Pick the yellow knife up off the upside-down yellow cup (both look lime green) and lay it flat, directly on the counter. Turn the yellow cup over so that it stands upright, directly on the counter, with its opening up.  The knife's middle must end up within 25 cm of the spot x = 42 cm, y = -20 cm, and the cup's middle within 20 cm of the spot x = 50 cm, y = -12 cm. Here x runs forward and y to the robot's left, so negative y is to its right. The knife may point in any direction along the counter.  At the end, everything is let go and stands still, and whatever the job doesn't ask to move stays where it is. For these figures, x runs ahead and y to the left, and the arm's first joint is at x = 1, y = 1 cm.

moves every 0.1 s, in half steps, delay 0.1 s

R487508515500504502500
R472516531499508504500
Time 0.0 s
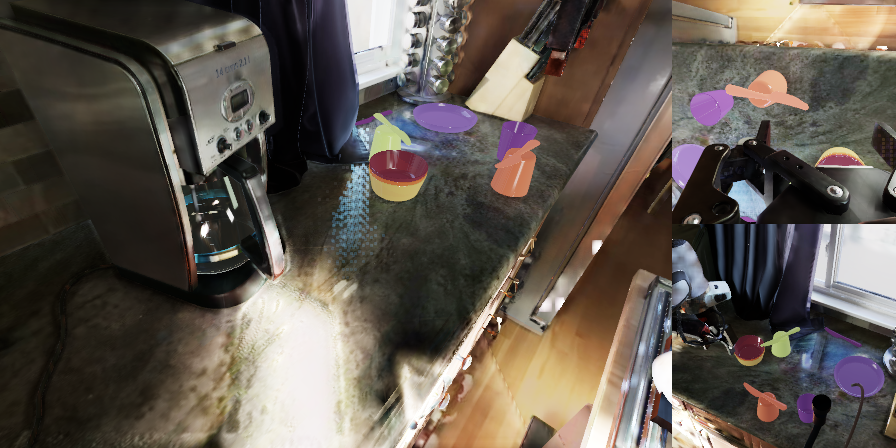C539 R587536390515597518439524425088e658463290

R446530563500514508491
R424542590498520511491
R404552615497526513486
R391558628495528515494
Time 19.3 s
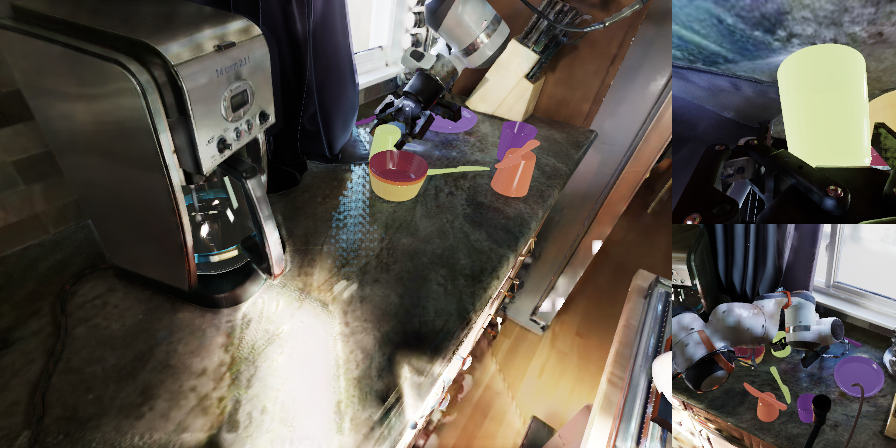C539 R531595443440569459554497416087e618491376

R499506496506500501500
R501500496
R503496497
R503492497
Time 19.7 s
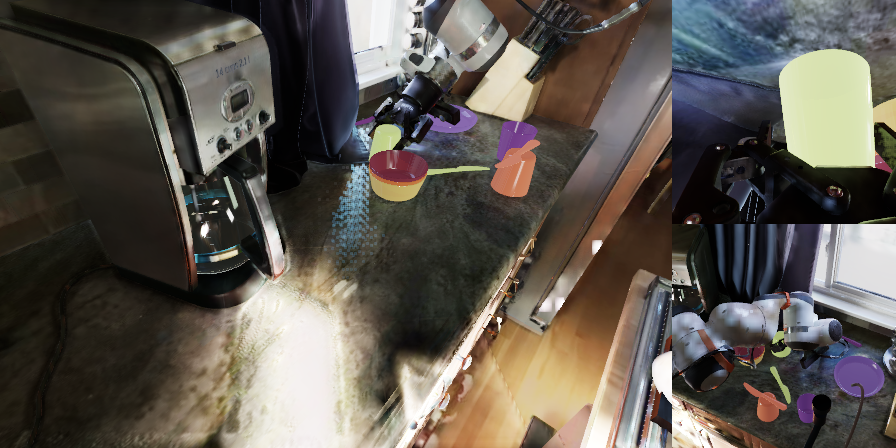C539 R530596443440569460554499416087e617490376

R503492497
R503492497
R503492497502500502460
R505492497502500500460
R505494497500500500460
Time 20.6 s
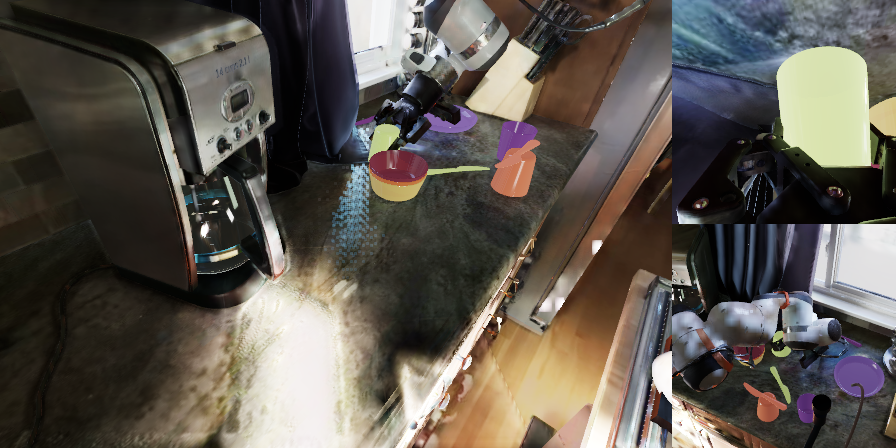C539 R530595442440569461555500416066e617490376

R504498501
R504498501
R504498501
R504498501
R504498501
R504498501
R504498499
R504498499
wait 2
R502480500504500491490
R504462501511500483490
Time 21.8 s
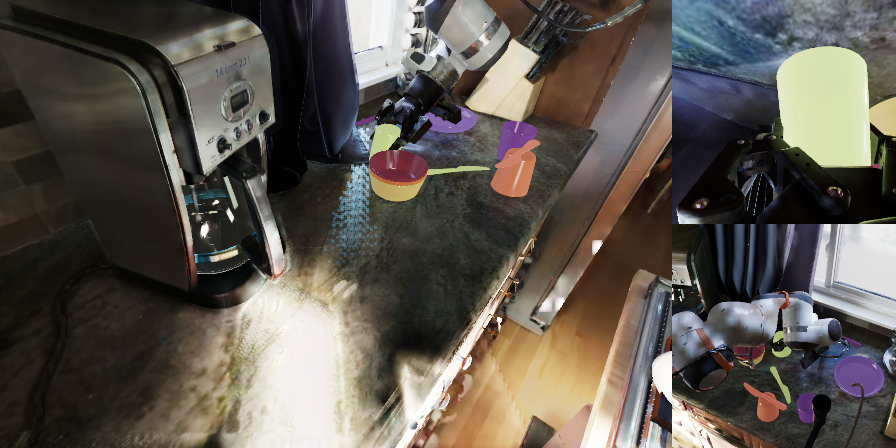C539 R531595443440570461554500416066e617489375

R520456508523500464490
R536456513532500448490
R552468515537500437490
R562480519540502432490
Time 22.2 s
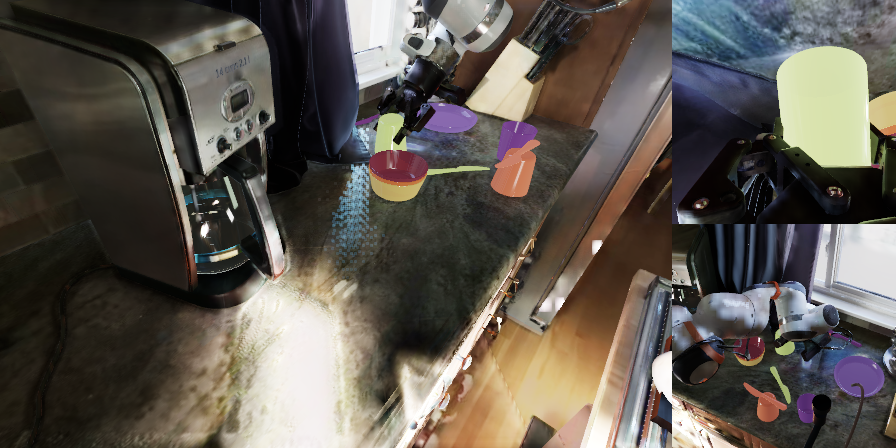C539 R534590445451581468555501417066e616484370

R573494525542504429490
R578506530544504431490
R581512533544504431490
R581514535545504433490
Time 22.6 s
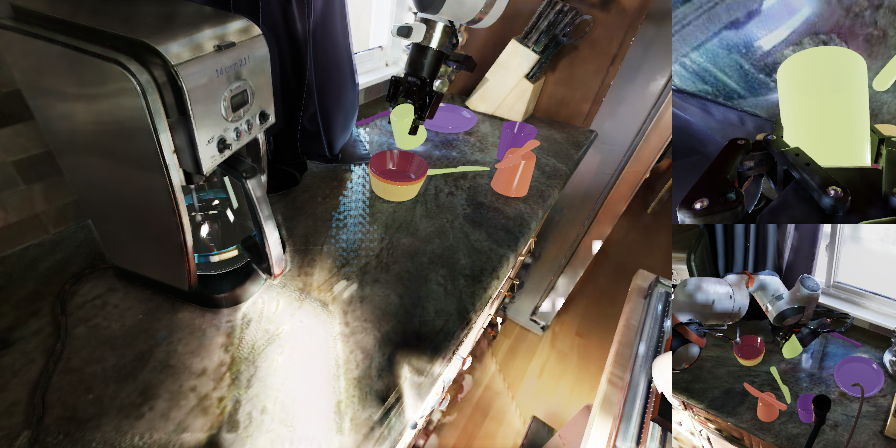C539 R546588449486599490556499417066e611477361

R580514538545504433490
R578512540547504434490
R574514541547504434490
R571514542548502436490
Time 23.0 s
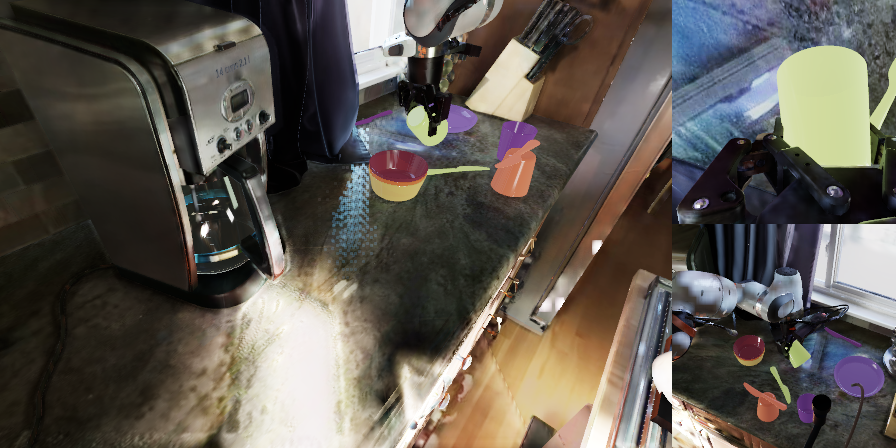C539 R558590453516598509556498417066e607476356

R564520541546502437490
R558526542546502437490
R545532539541502444490
R532534536537502453490
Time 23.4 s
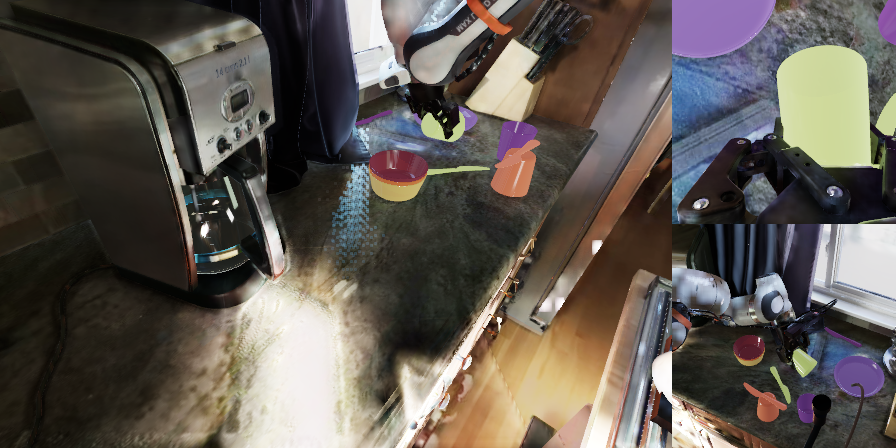C539 R570593457548583529555498417066e600478354

R517532533531502463490
R509526531526502470490
R501520531523500474490
R492516530522500479490
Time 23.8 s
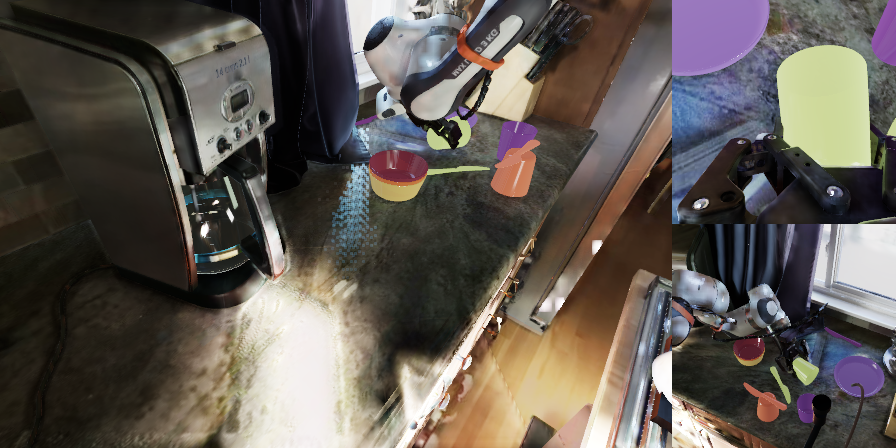C539 R574599458559572536555497416066e594483355

R488512529519500484490
R486508528517500486490
R486504528516500488490
R486502528516500488490
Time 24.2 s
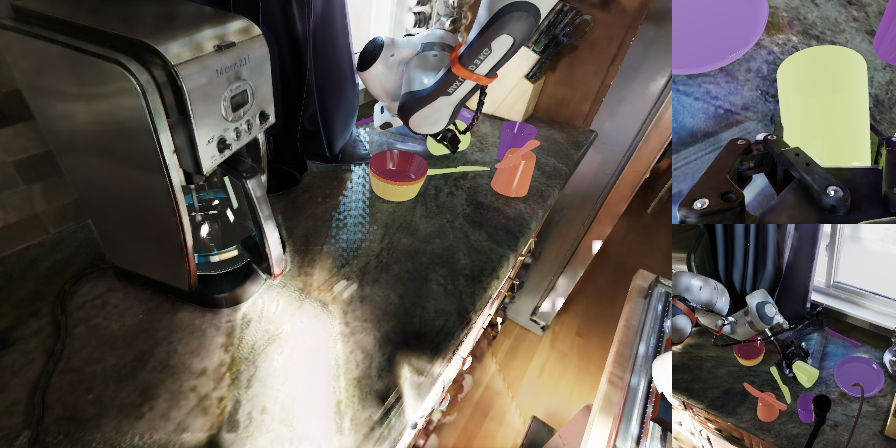C539 R574601458562568538555497416066e591485355

R485500526514500491490
R485500526512500491490
R485500526513500493490
R485500524513500493490
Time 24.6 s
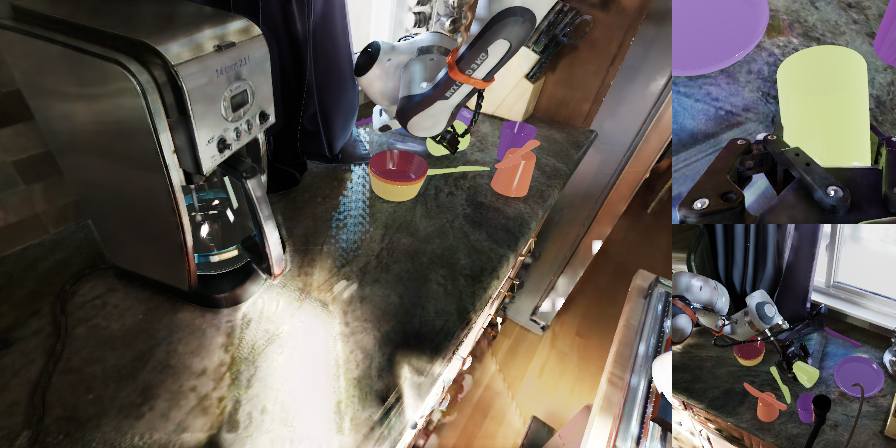C539 R574601459564567539554497416066e590486355

R485498524511498494490
R484498522511498494490
R484498522511498494490
R484498522511498494490
R484498522511498494490
R484498522511498494490
R486500519509500494490
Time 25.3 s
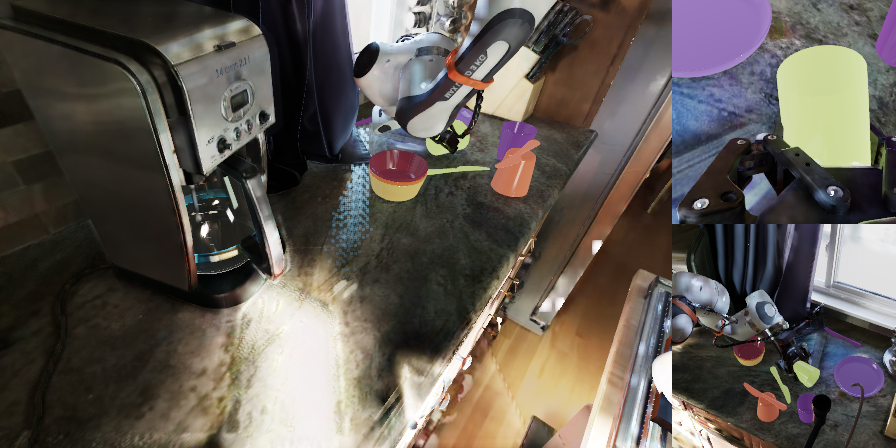C539 R574601460564565541555498416066e589487355

R491500514507500496490
R494500510
R499498506
R501496504
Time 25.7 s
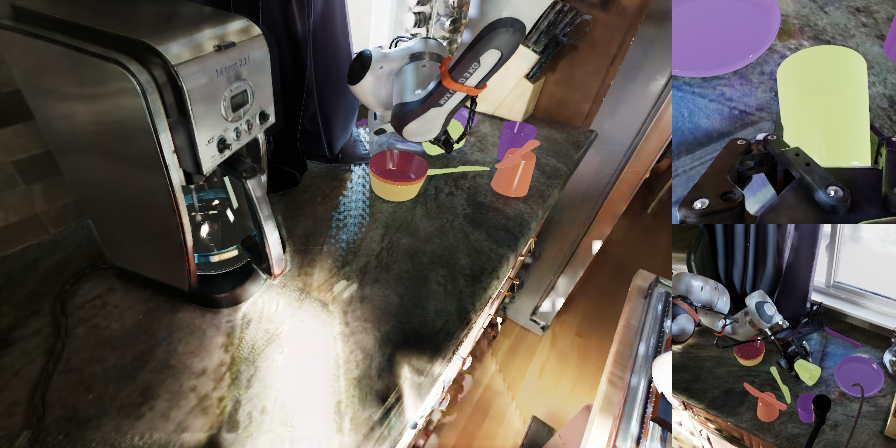C539 R572602461565563542555499417066e588489356

R501496504
R500496502
R502496502
R502496502
R502496502
R502496502
R502496502
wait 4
R500498500500500500522
R500498500500500500522
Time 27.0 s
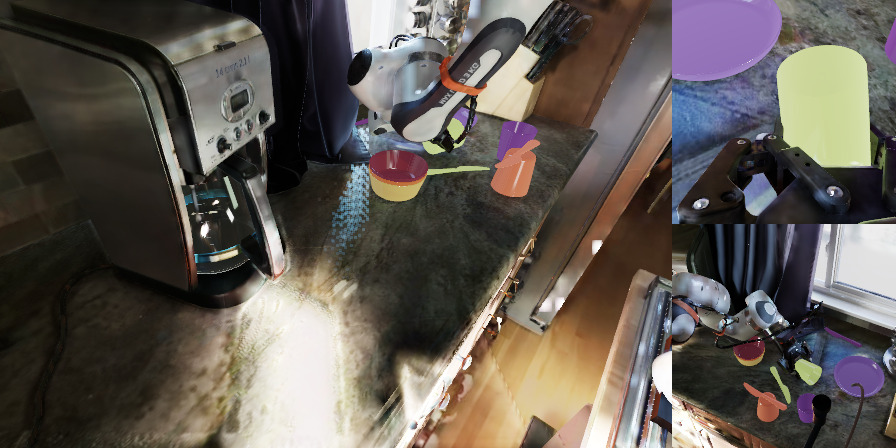C539 R573601462565563543555500416066e588489356

R500498500500500500522
R500500498500500500516
R500498498494500510507
R500498498487500517500
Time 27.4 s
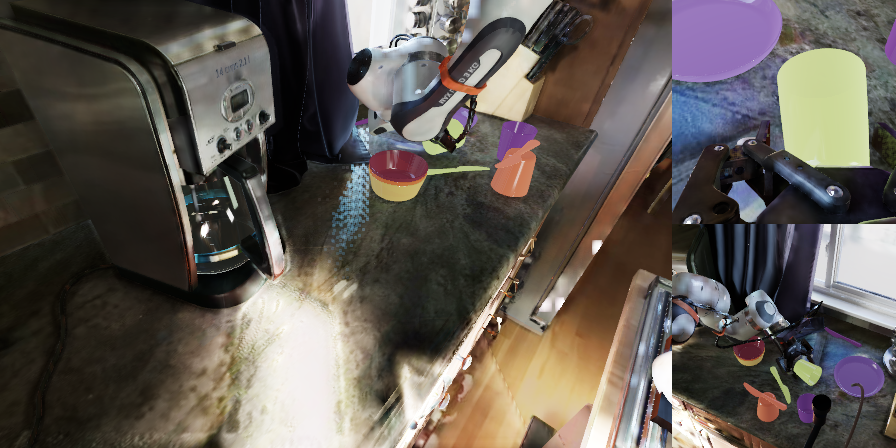C539 R573601462565562543555500416088e588489356

R497494497477500534500
R497492495466500548500
R498488490458500560500
R501484487455498567500
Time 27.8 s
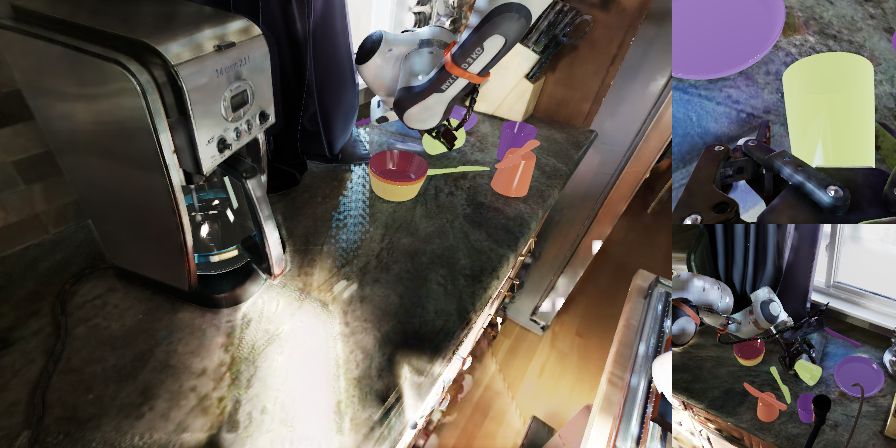C539 R572601463557573537554500416088e592487358

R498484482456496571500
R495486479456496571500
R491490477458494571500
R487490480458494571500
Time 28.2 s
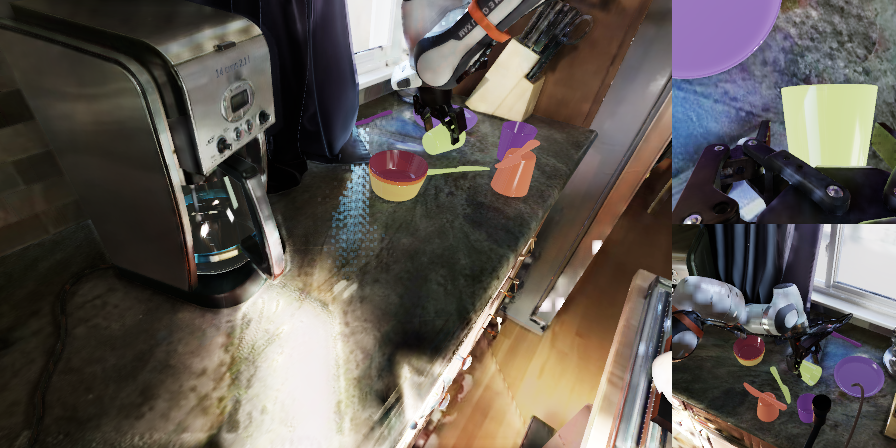C539 R573599463531594517552498415088e605481361

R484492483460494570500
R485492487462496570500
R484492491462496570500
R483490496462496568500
